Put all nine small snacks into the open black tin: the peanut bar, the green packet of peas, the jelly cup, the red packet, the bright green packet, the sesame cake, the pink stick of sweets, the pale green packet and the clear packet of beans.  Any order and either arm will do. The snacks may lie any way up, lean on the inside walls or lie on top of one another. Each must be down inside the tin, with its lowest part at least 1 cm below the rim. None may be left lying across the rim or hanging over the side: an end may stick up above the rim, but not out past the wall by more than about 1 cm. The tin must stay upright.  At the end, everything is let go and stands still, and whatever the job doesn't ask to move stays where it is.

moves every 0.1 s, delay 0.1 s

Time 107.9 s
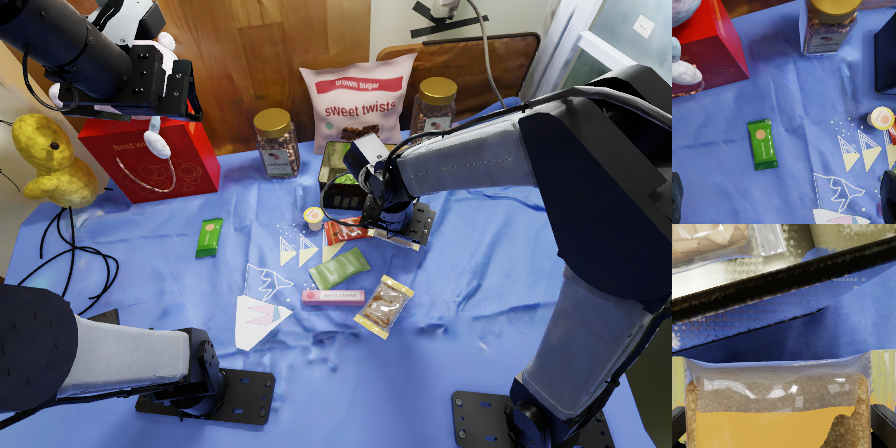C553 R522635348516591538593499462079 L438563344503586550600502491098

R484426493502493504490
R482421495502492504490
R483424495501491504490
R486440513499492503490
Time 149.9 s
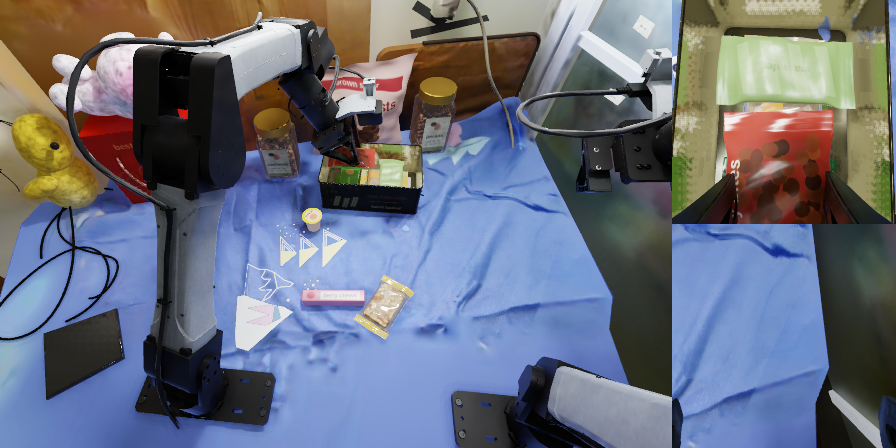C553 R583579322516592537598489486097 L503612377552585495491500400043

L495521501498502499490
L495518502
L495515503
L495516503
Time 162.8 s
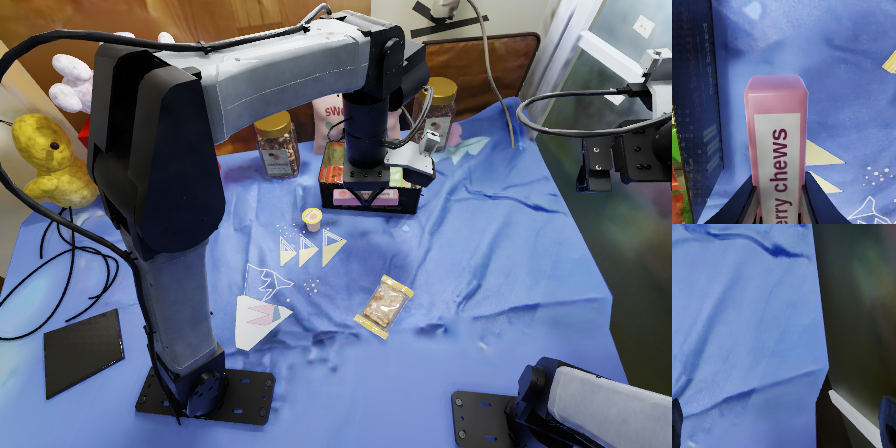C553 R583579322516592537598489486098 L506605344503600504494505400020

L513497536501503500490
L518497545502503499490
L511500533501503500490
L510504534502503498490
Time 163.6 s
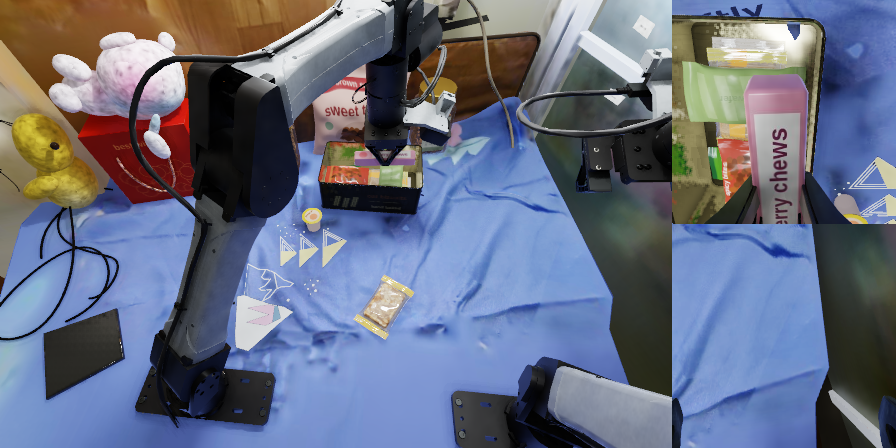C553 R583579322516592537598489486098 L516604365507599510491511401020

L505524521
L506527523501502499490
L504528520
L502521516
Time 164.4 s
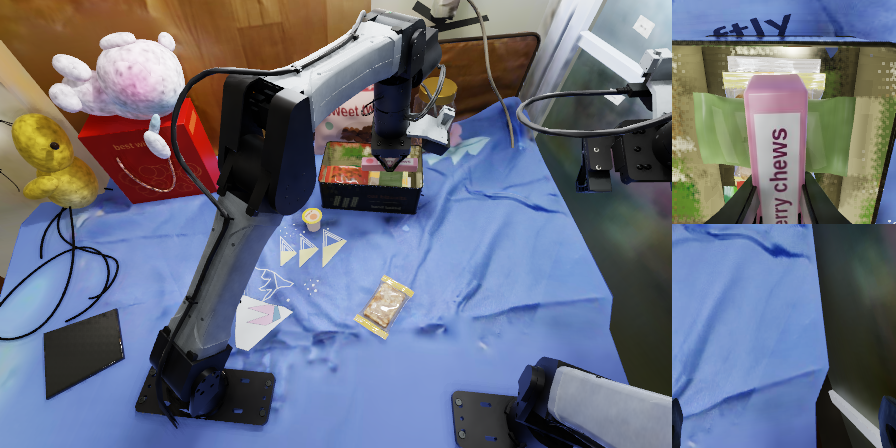C553 R583579322516592537598489486098 L519614372507599511488512401020

L495520504497501503490
L494522504496500503490
L495523504496500503490
L495520504496500503490
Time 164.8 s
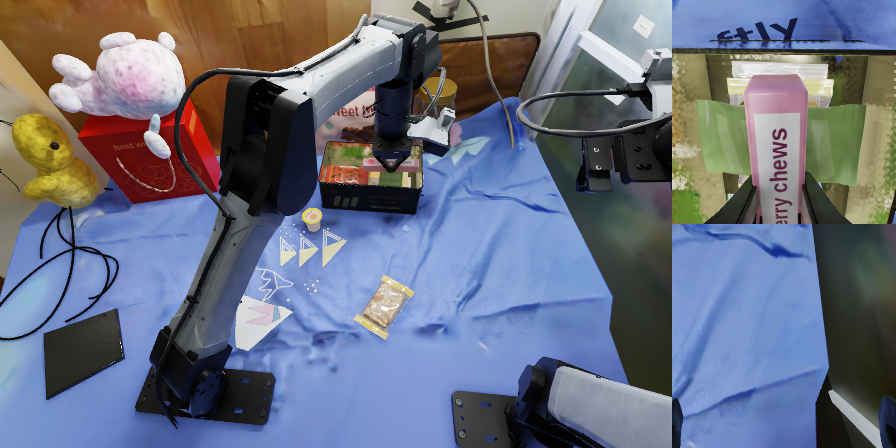C553 R583579322516592537598489486098 L520616373507599511488512401020

L495516504497501502490
L495512505
L496509506
L496509506
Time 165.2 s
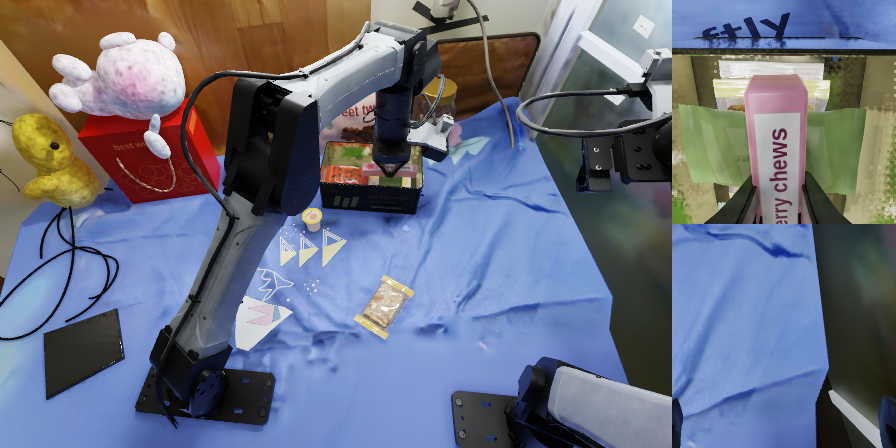C553 R583579322516592537598489486098 L519618372505599509488510401020

L496509506
L496509506
L496509506
L497508505
L499507504
L499507504
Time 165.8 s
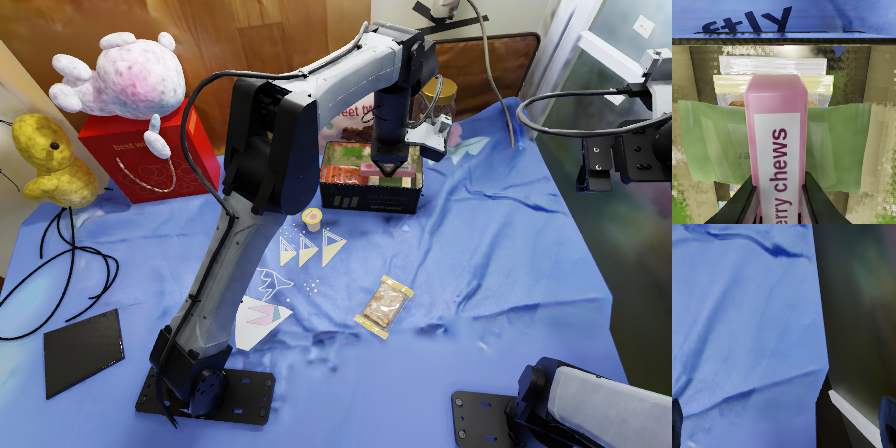C553 R583579322516592537598489486098 L519619373505599509488509401020

L499507504
L499506504
L499506504
L499506504
L499506504
L499506504
L499506504
L500505504
L500502503
L500501503
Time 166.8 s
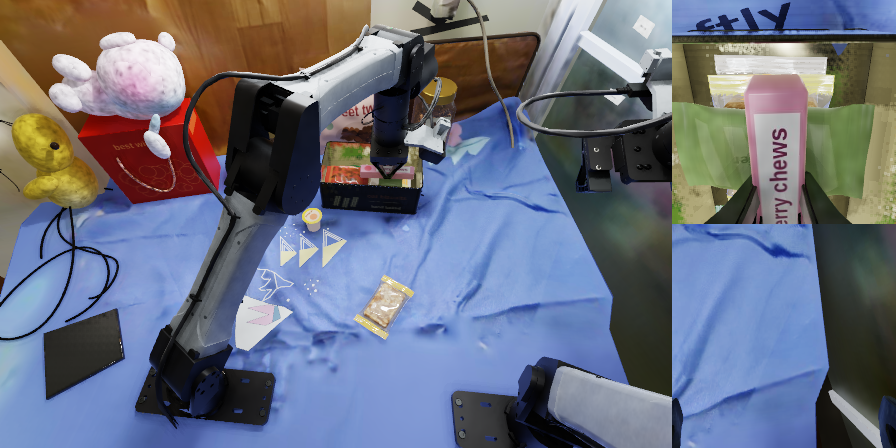C553 R583579322516592537598489486098 L518620373504600508487508401020

L500501503
L500501503
L500501503
L500501503
L500501503
L501501503
L502501502
L502501502
L501501501
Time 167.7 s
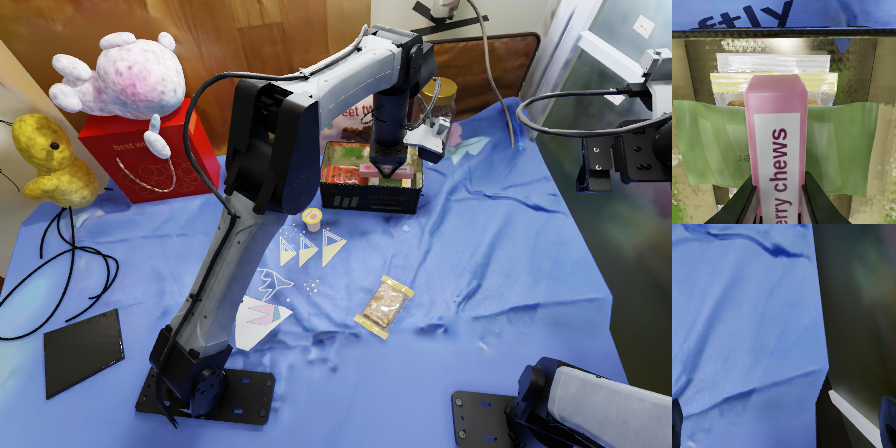C553 R583579322516592537598489486098 L518620373504600508487508401020

L501501501
L501501501500500499514
L501501501500500499512
L500501501500500500510
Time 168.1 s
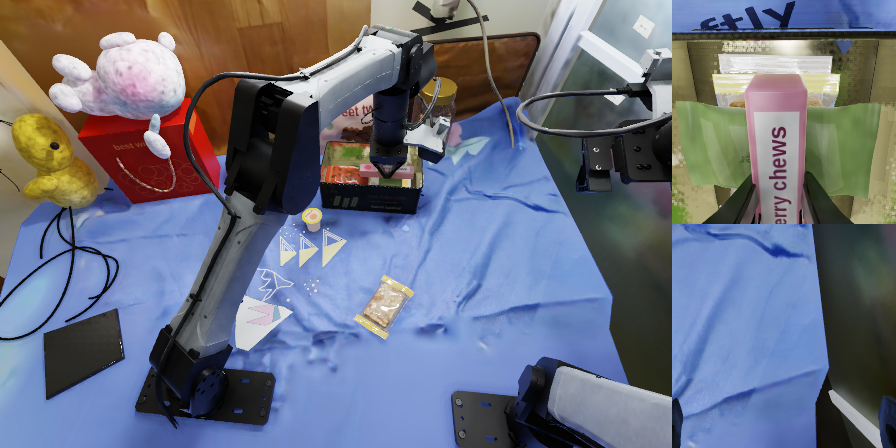C553 R583579322516592537598489486098 L518620373505600508487509401026

hold
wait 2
L501476501504496496500
L502451502508493491500
L502434495509487489500
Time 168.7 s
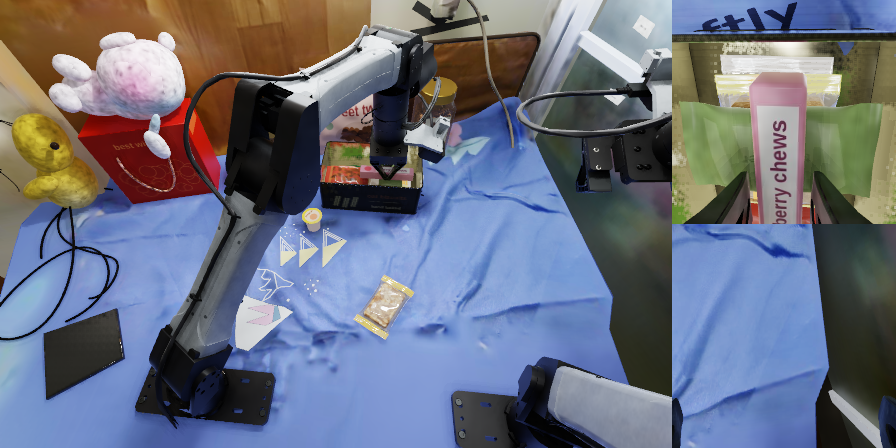C553 R583579322516592537598489486098 L518620374505599509488509401032

L502420487509481488500
L500437472503479492540
L499463463497479496540
L500484459493482500532
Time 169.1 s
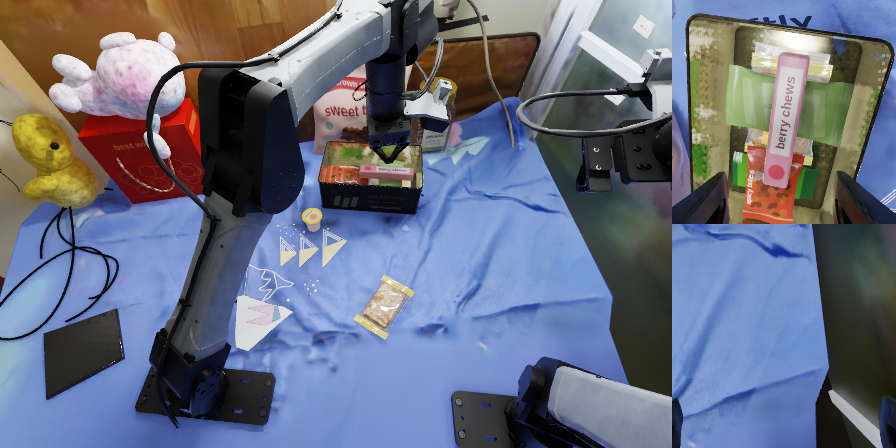C553 R583579322516592537598489486098 L517603370510598515504515401062

L498499455490482503515
L496504453491480503507
L496499461494482502500
L498496461497481500500
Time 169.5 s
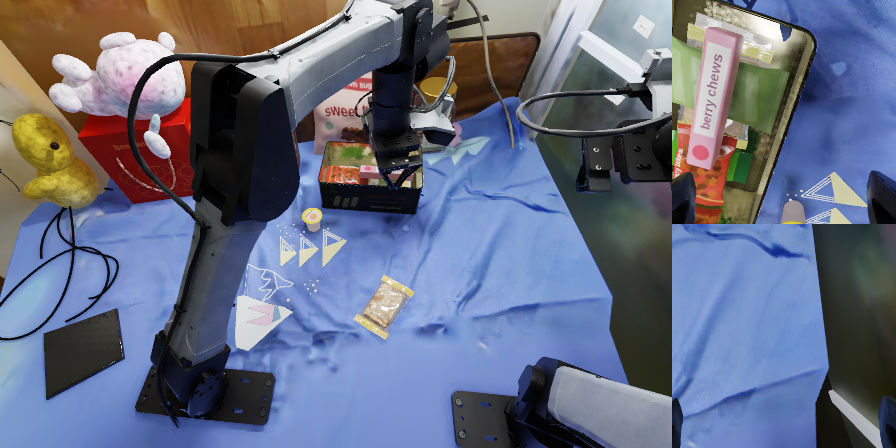C553 R583579322516592537598489486098 L516605358503600505520505402085

L498497459499480499500
L497499459499481499500
L497499457499480499500
L495502456499479499500
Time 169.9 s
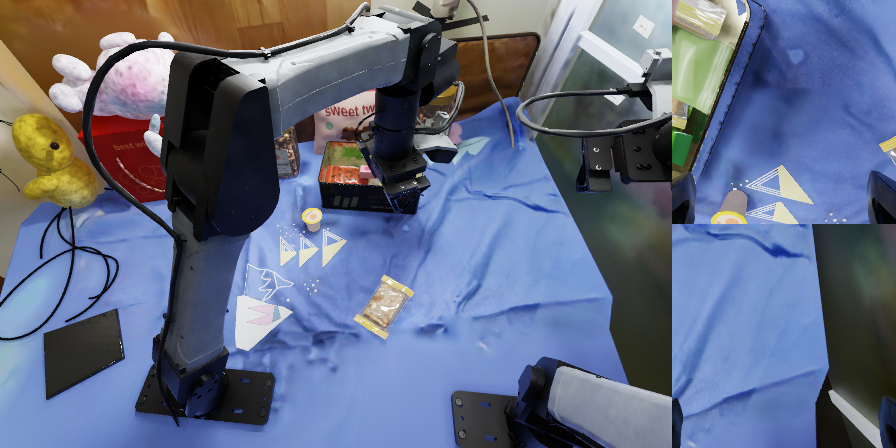C553 R583579322516592537598489486098 L515607346501600503536502407085

L494503455499479499500
L494503453499479499500
L494503453499478499500
L494504454499479499500
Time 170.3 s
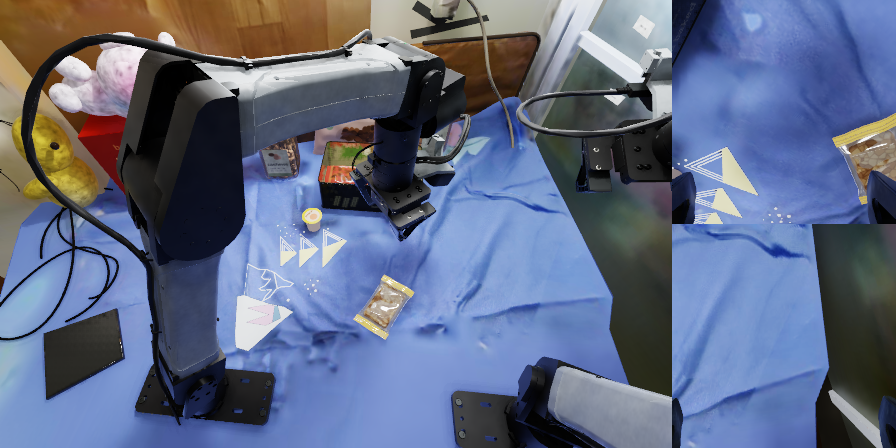C553 R583579322516592537598489486098 L514611333500600501552501414085

L494506455499478499500
L493508454499478499500
L493508456499478499500
L494513462499479499500
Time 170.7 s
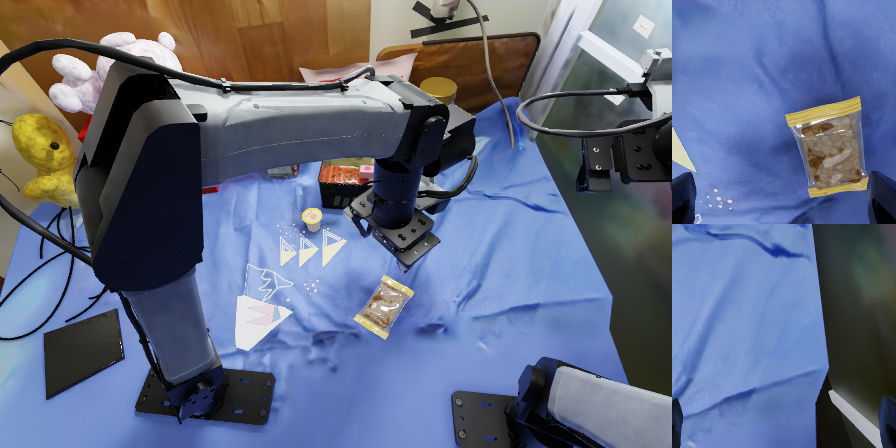C553 R583579322516592537598489486098 L513615320499600501566501425085

L495516470499481499500
L494517474499483500500
L494514478499486500500
L495507482499490500500
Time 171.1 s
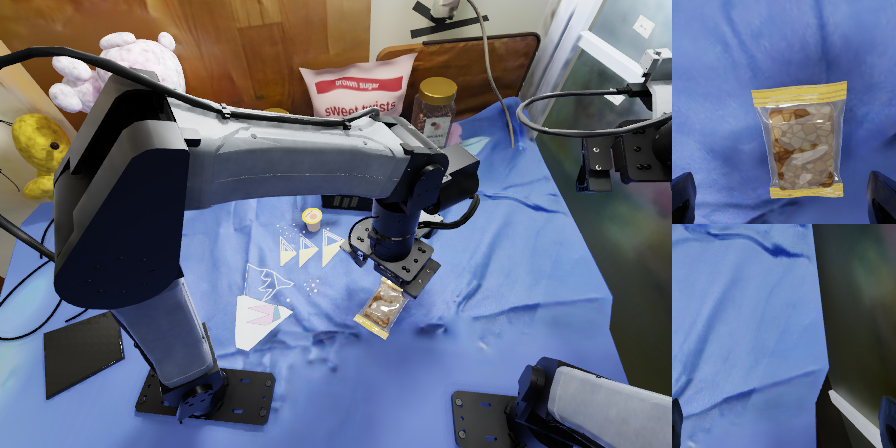C553 R583579322516592537598489486098 L512621312498600500577501437085

L496505488500493499500
L497506491500496499500
L497507492
L496507492
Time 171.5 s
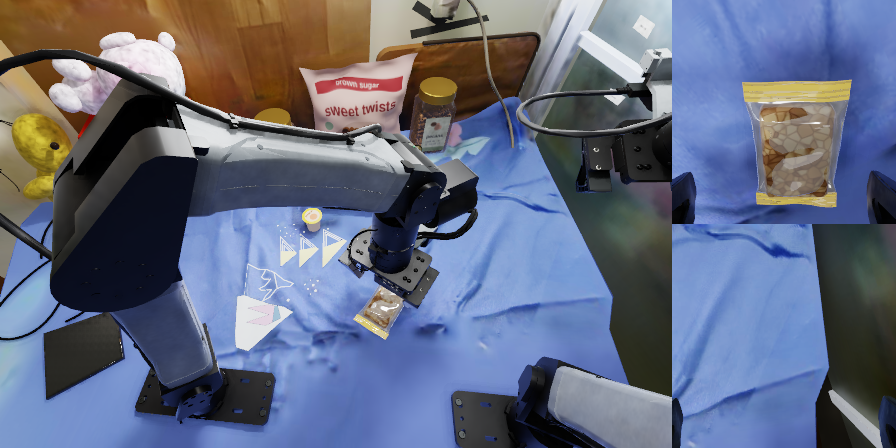C553 R583579322516592537598489486098 L512624310498600500581501442085

L496508492
L495509491
L496509492
L496507491
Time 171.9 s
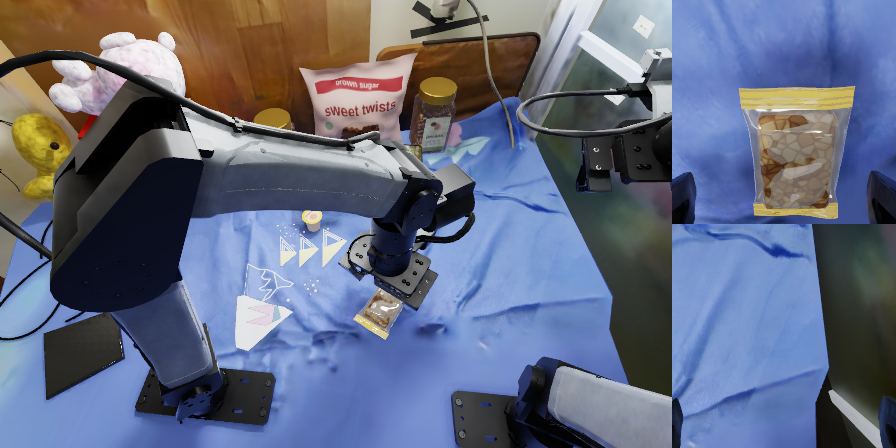C553 R583579322516592537598489486098 L512626310499600500582501442085

L496505491
L495504491
L495504492
L496504492
L496504492
L496504492
L496504492
L496504492
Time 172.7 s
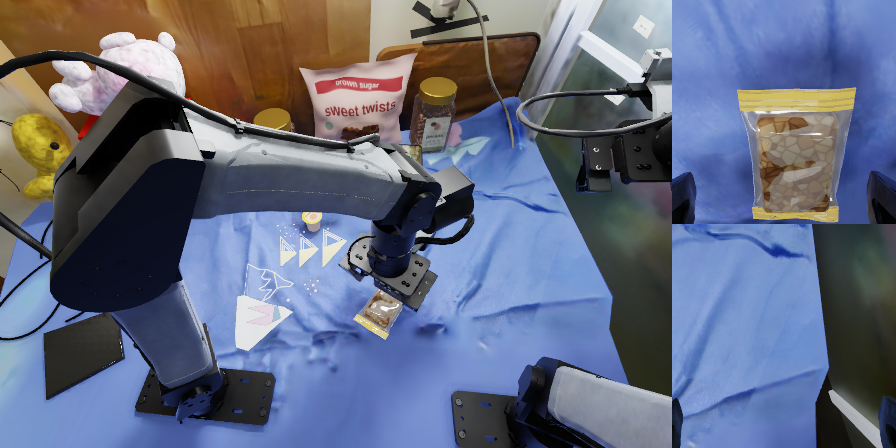C553 R583579322516592537598489486098 L512627310499600500582501442085

L497502493
L498500496
L499499498
hold
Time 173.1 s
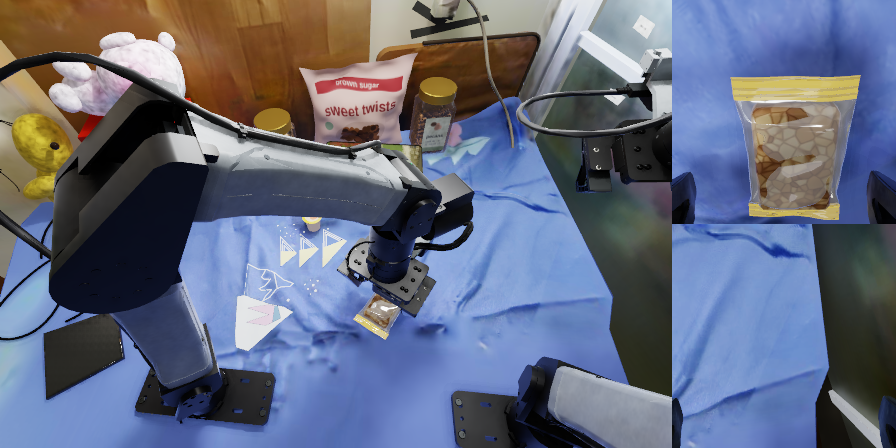C553 R583579322516592537598489486098 L511628308498600499582501442085

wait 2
L500498499
L500498500
L501498500
L501497500
L501497500
L501497501
L501497501
L501497501
L501497501
L501497501
L503505499
L505513497500502499500
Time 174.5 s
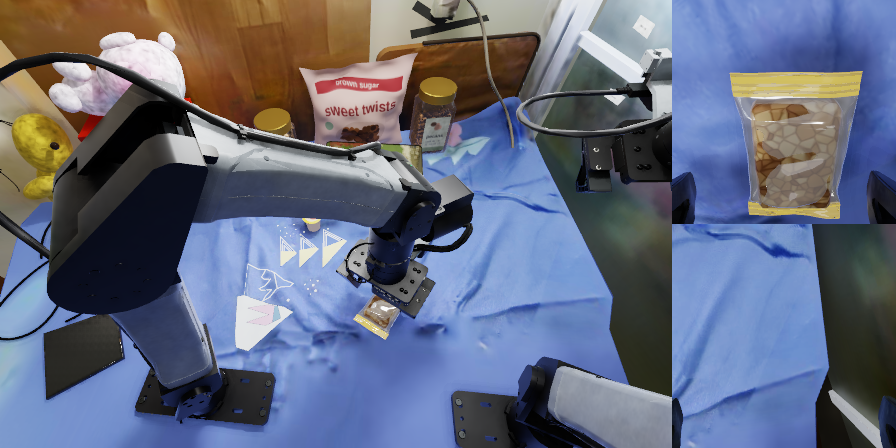C553 R583579322516592537598489486098 L511628308498600499582501443085

L503519496
L499522496
L497521497498501503500
L496520497498501504500
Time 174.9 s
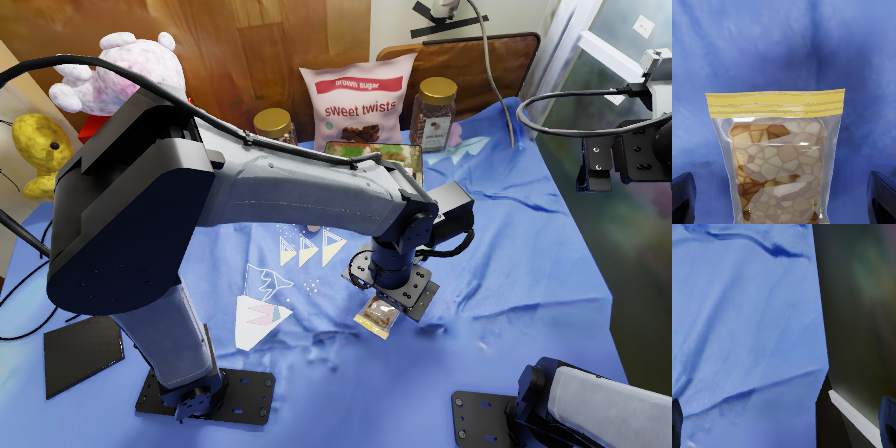C553 R583579322516592537598489486098 L513631308502600501581499442085

L496516497498501504500
L496514497499501504500
L496512497499501504460
L496511498499500504460
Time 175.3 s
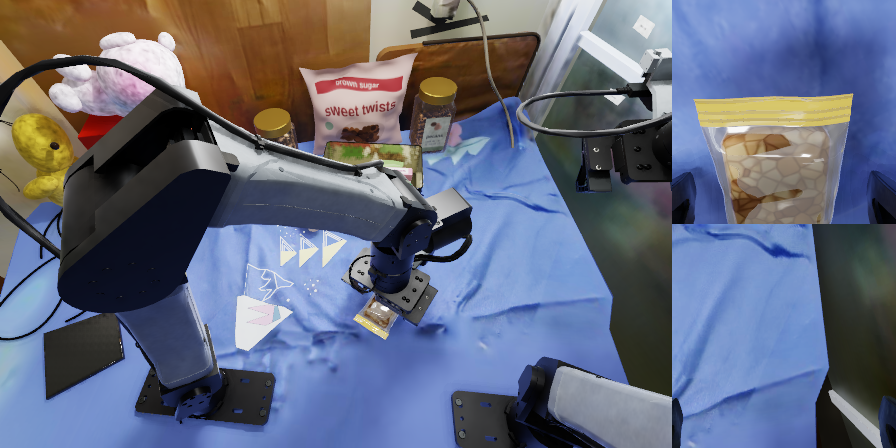C553 R583579322516592537598489486098 L513633308502600501581499441075

L496510499499500503460
L496510499499500503460
L496510499498500503460
L496510499498500504460
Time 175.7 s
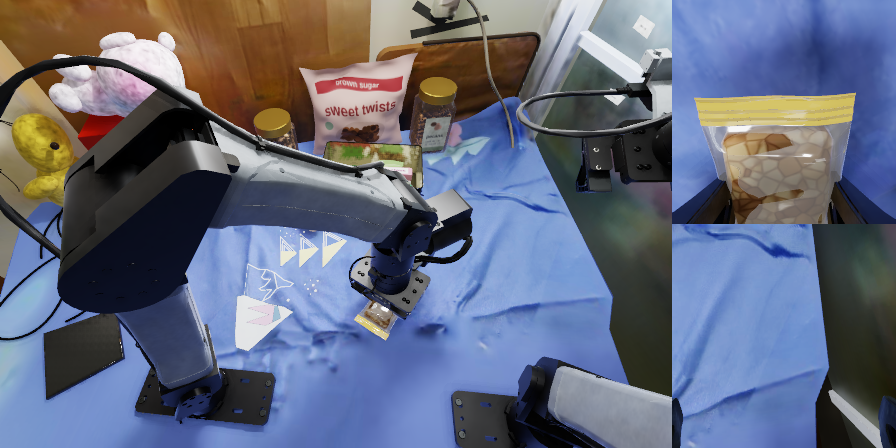C553 R583579322516592537598489486098 L513633307502600501581499441048

L496510499499500504490
L501486504500500500490
L505463509502499497490
L502451523503496497490
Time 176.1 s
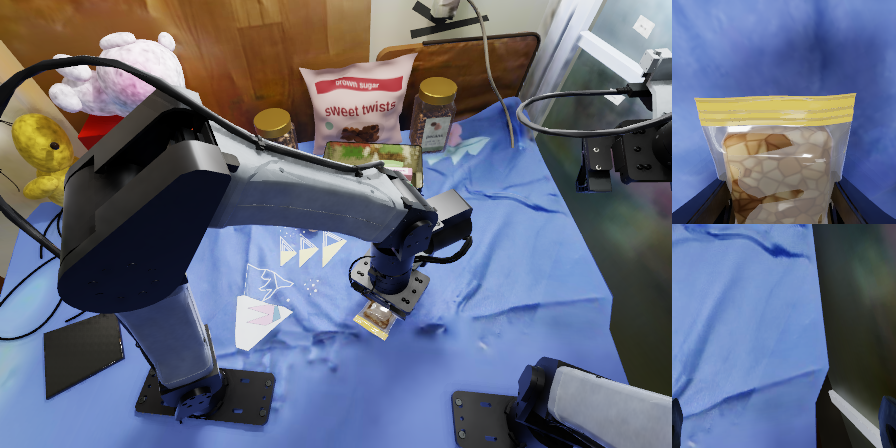C553 R583579322516592537598489486098 L512632307499600499581500441048

L503447537505492494490
L497464547503491497490
L491481549502492501490
L493491543501495502490
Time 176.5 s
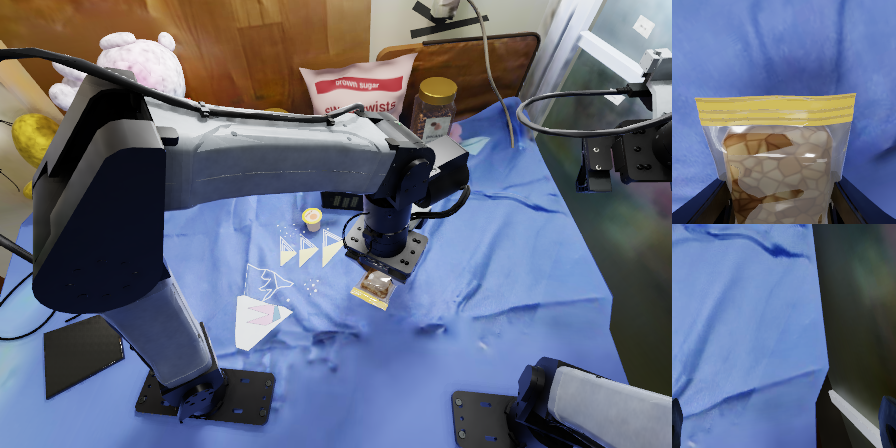C553 R583579322516592537598489486098 L511618316503600501586498449048

L493495542501496502490
L492493543501496502490
L492489545502496501490
L492488546502495500490
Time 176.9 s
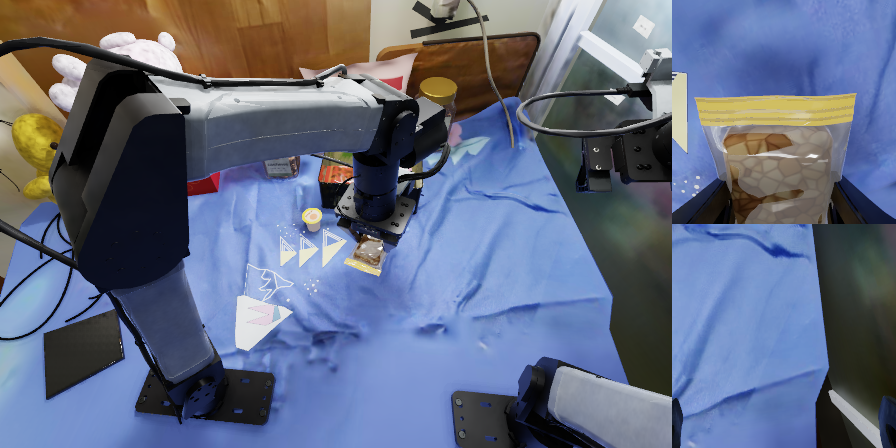C553 R583579322516592537598489486098 L508615328502600501590498457048

L491489547502495500490
L491490546502495500490
L491491546502496501490
L491490546501496501490
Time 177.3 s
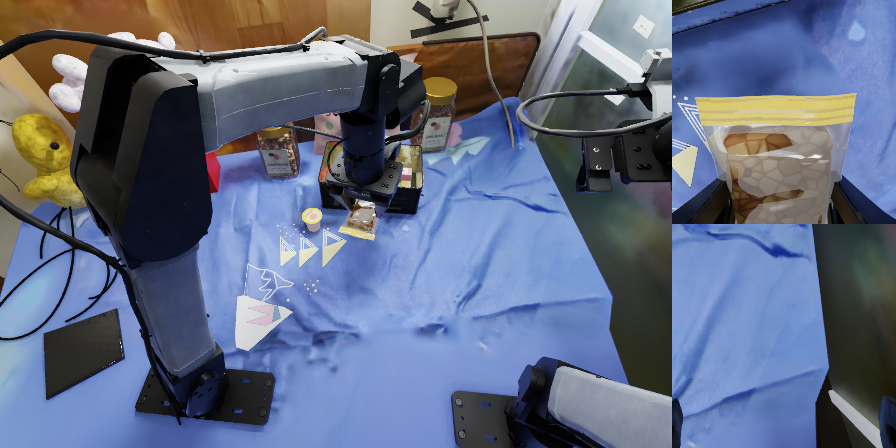C553 R583579322516592537598489486098 L505610341504600503593498464048

L491491546501495500490
L491491547502495500490
L490491546501495500490
L490492545501495500490
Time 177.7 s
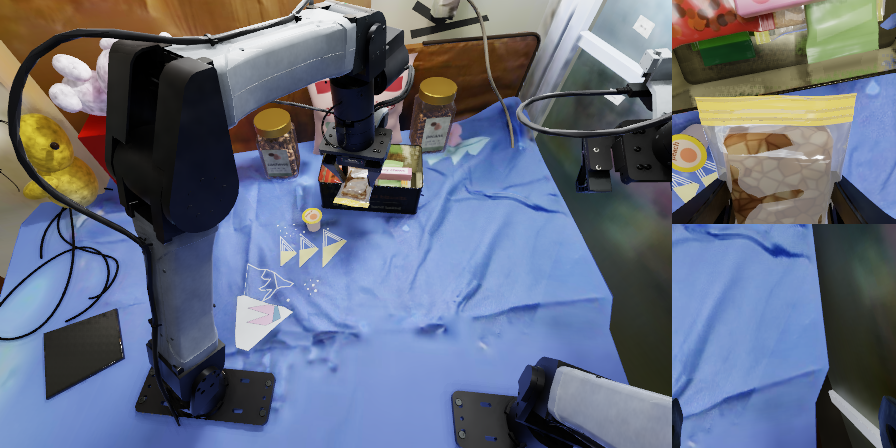C553 R583579322516592537598489486098 L502605354504600505596497471047

L490496547502494499490
L490500548502494499490
L489503546502495499490
L490516536501495500490
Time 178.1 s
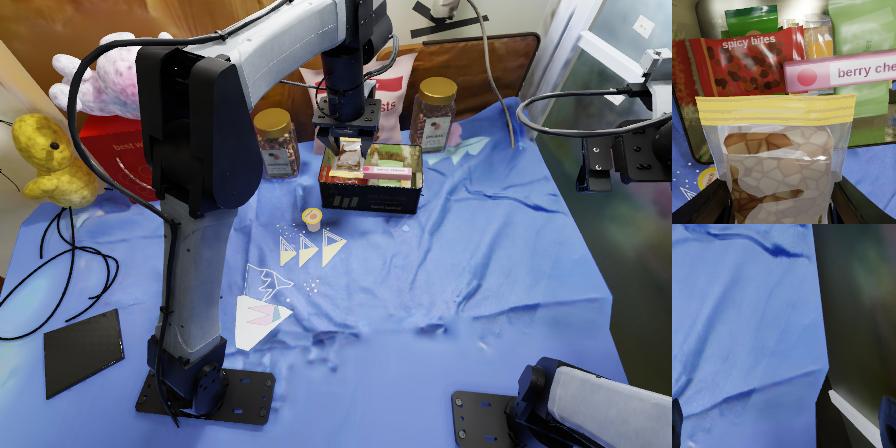C553 R583579322516592537598489486098 L499602368505600508598496479047

L492525525499496501490
L494529518498497501490
L494529514497497501490
L492527511497496501490
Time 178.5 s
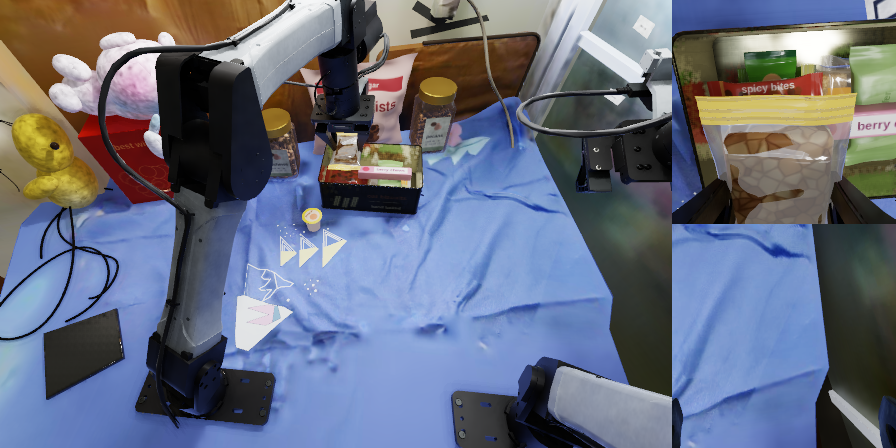C553 R583579322516592537598489486098 L498606375506599510598496483047

L492525507496497502490
L493525505496497502490
L494524505497498502490
L494524504497497501490
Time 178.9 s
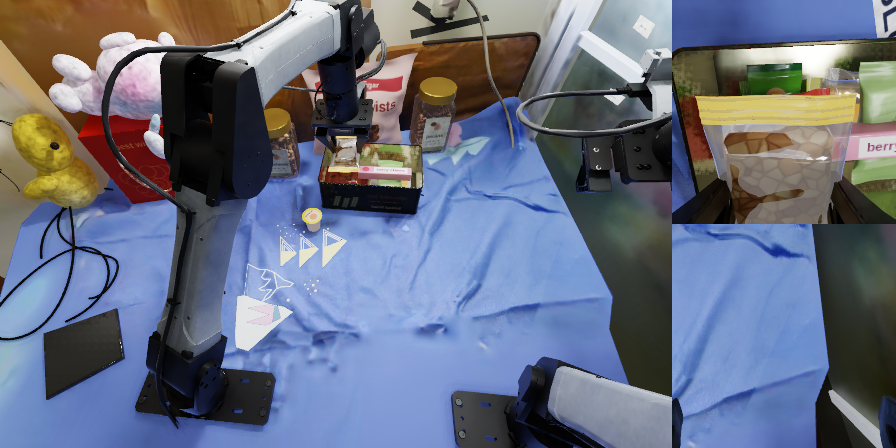C553 R583579322516592537598489486098 L498609377506599510599495484047

L494524504497497501490
L494522503497497501490
L493519503498498501490
L493516503498498501490
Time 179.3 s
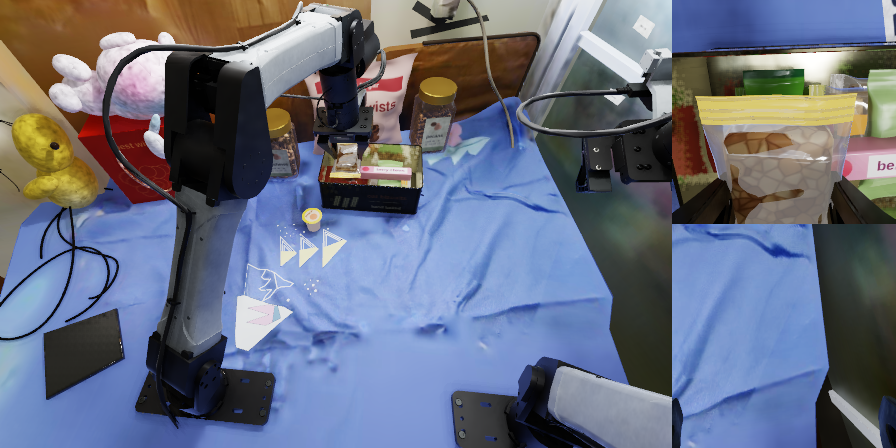C553 R583579322516592537598489486098 L498614378506599510599495485048

L493511503498498501490
L494507504
L494507504
L494507504
L494507504
L494507504
L494507504
L495507503
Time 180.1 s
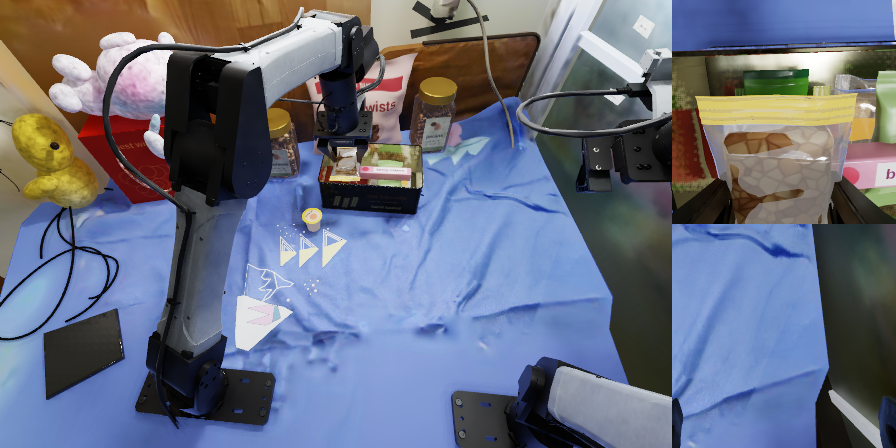C553 R583579322516592537598489486098 L498615378506599509599495486048

L496507503
L496507502
L496507502
L496507502
L496507502
L496507502
L496507502
L496507502
L496507502
L497507502
L498507501
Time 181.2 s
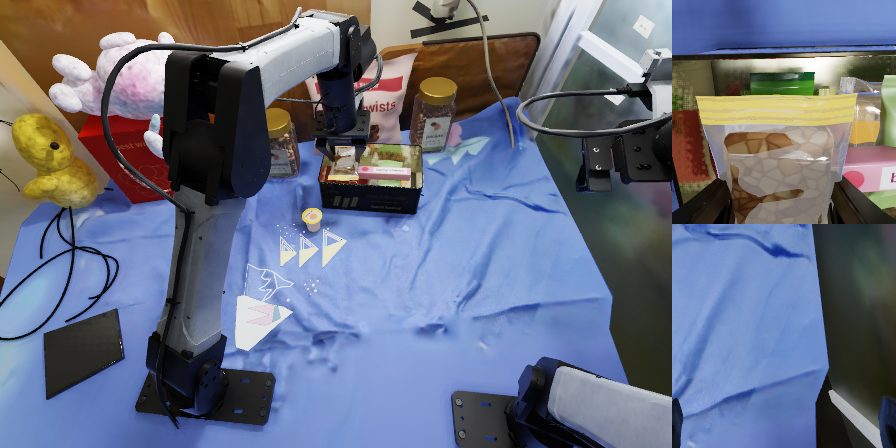C553 R583579322516592537598489486098 L497615378506599509599495487048

L499506500
L500504500
L500504500
L500504500
L500504500
L498507500
L496510500
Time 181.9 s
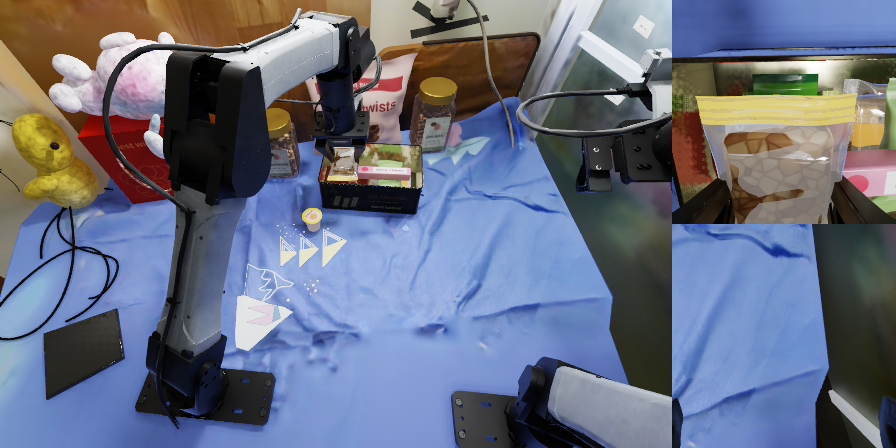C553 R583579322516592537598489486098 L497616378506599509599495487048

L495511500
L495509499
L497505500499500500514
L498503500499501500513
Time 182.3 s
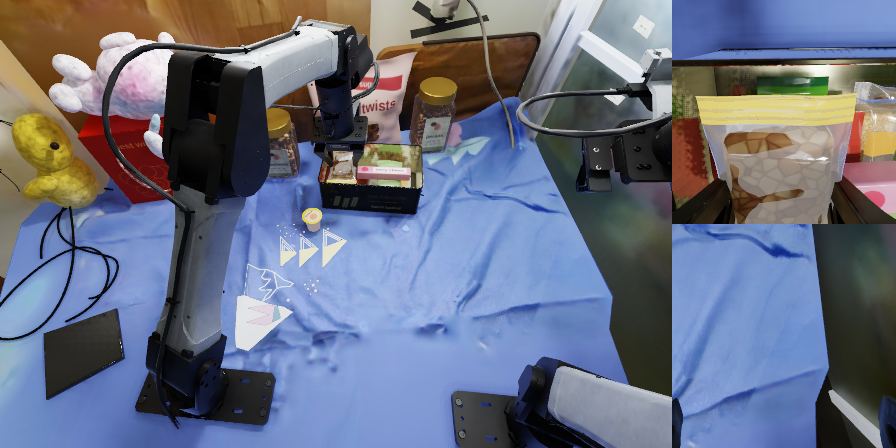C553 R583579322516592537598489486098 L496619378505599508599496488048

L499501500500501500511
hold
hold
hold
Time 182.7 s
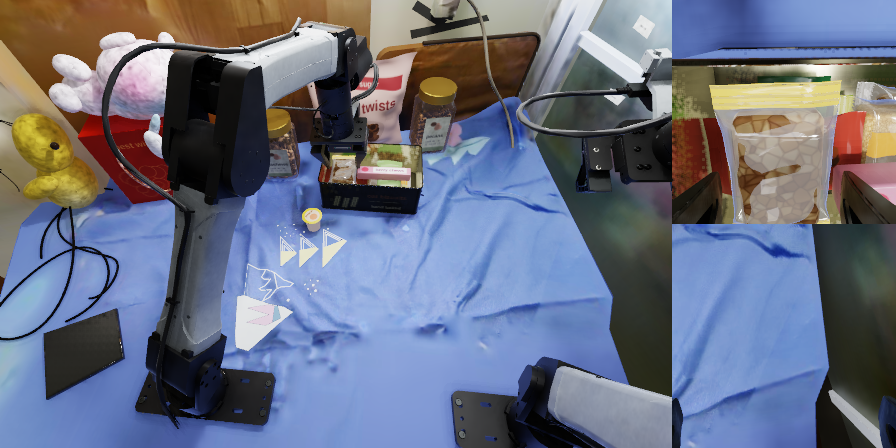C553 R583579322516592537598489486098 L496619378506600508599495488060

L500477500504501500500
L502453500508501499500
L497450488510501500511
L495451479514501499511
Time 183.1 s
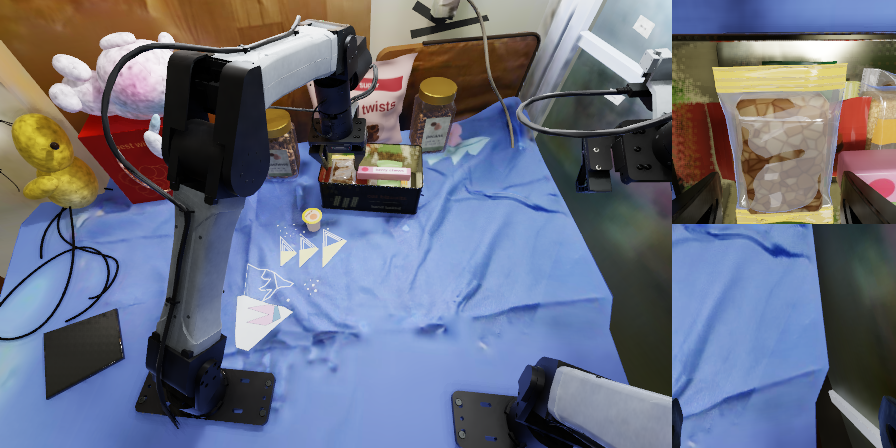C553 R583579322516592537598489486098 L495619377504600506599496488060

L489460469512500500505
L486478462510499502500
L484493462509499502500
L481499460509498502500
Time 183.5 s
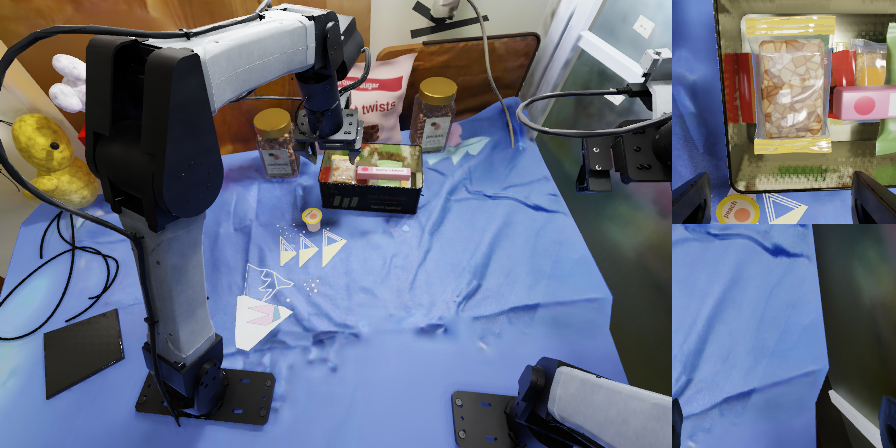C553 R583579322516592537598489486098 L491608367506598518599496488070

L488495473507498502500
L488495474508498502500
L488499472510498501500
L483503463510498502500
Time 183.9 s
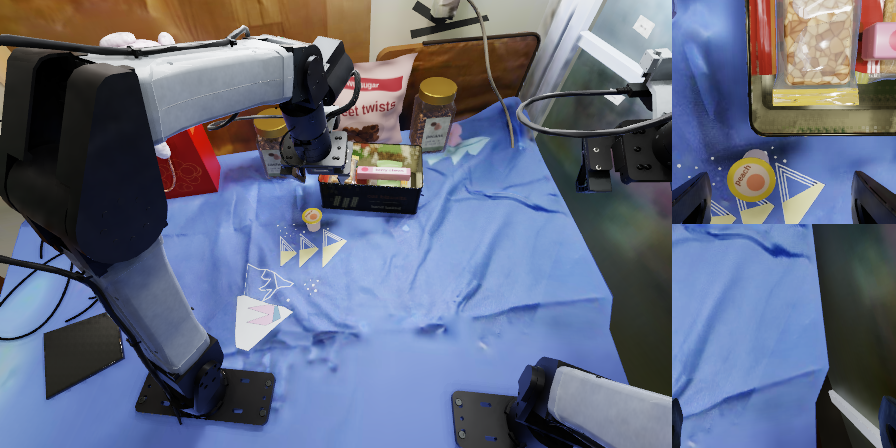C553 R583579322516592537598489486098 L486610357505597525599497489070

L489497475508499501500
L491504485508498501500
L492511492508498501500
L491516488506499502500
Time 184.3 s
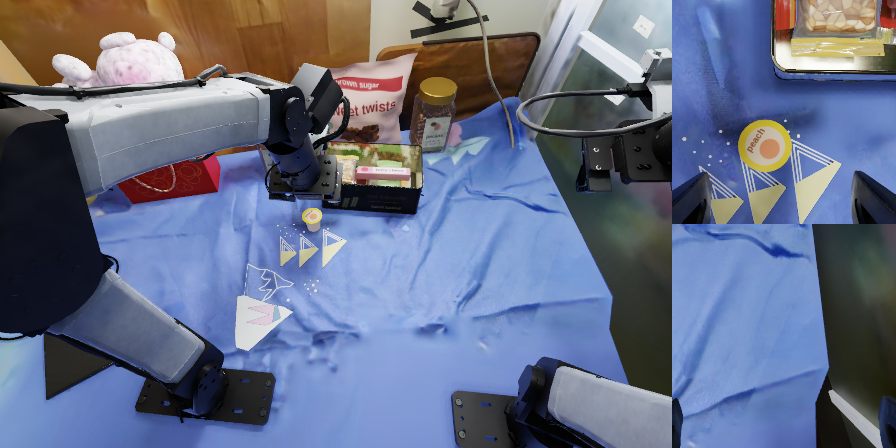C553 R583579322516592537598489486098 L482613349506594533599497490070

L492512490506499502500
L496504494505499502500
L498502499504499502500
L501501503504500501500
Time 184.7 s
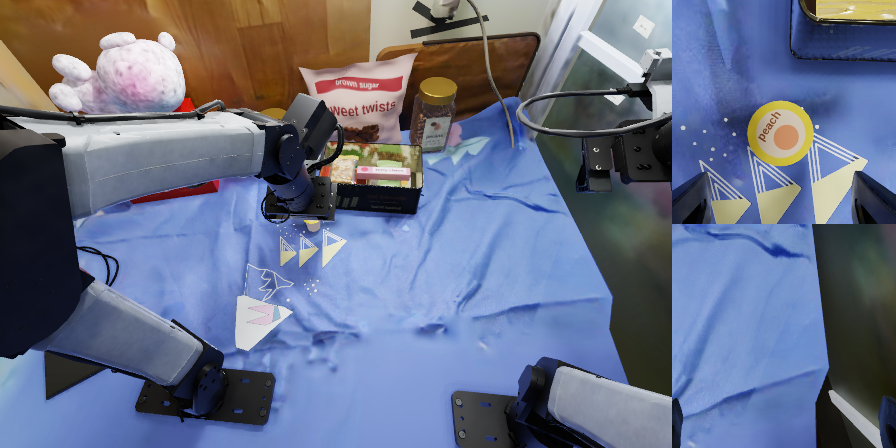C553 R583579322516592537598489486098 L479619346504593535600499491070

L501503504504500501500
L500505503
L499506503
L499508503
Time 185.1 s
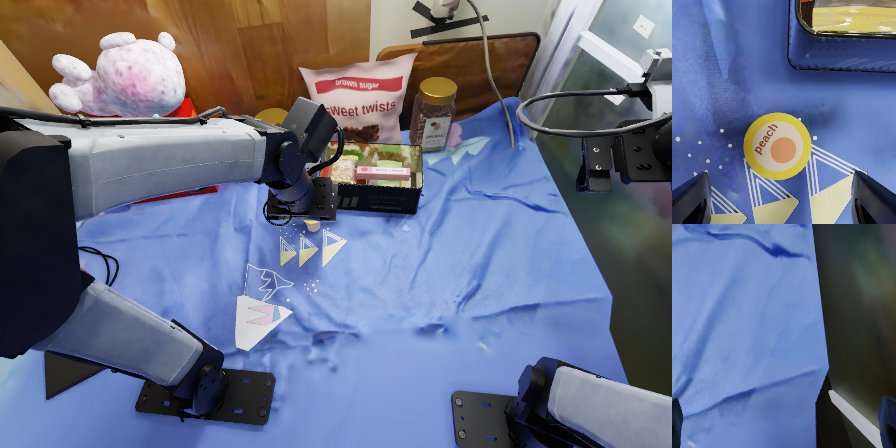C553 R583579322516592537598489486098 L480620348505592538600498491070

L499508502
L499506501
L499503500
hold
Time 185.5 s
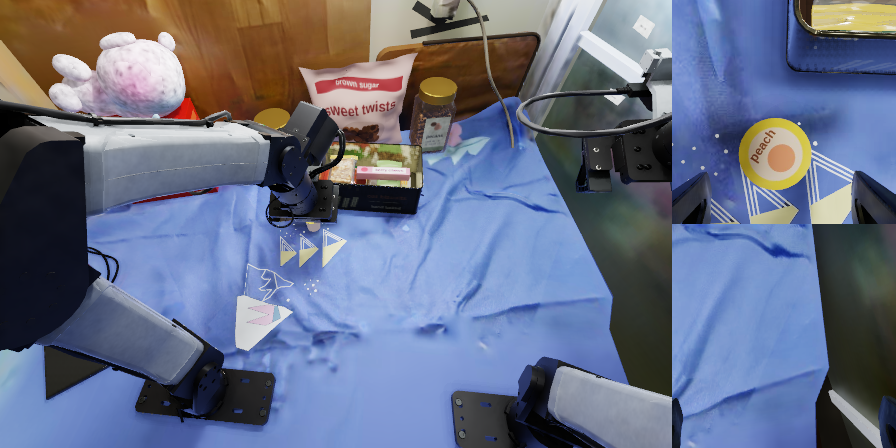C553 R583579322516592537598489486098 L480622348505592538600498491070

hold
hold
hold
hold
hold
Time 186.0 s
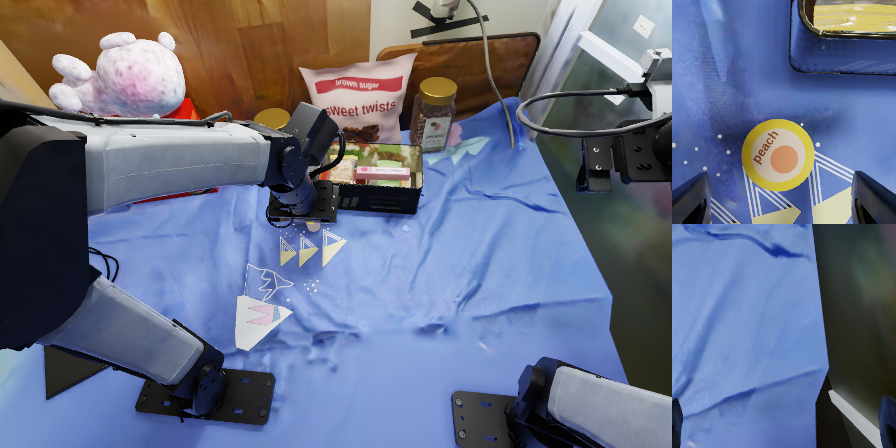C553 R583579322516592537598489486098 L480622348504592539600499492070

hold
hold
hold
hold
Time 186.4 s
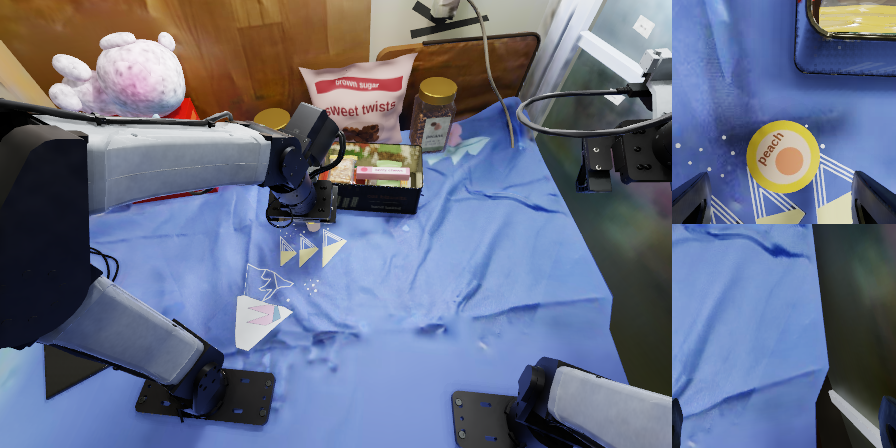C553 R583579322516592537598489486098 L479622348503592539600500492070

hold
hold
hold
hold
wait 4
